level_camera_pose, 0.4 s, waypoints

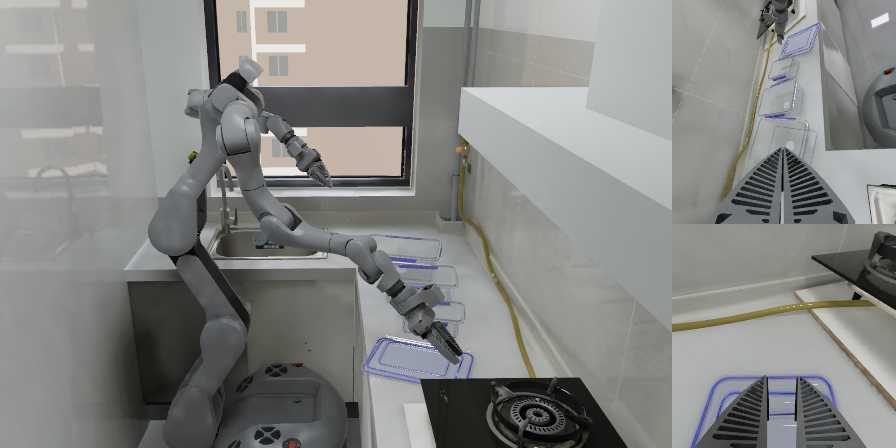R 336 915 1433, 67 69 -27, -38 0 -93, 35. L -26 648 2217, 63 61 -48, -72 69 -8, 0. Base. Camera 978, 0 34 94, 100 0 0
R584729608567569473462500407035 L494662804563561452428569492000 B500500500

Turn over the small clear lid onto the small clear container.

R584729608567569473462500407036 B510501500
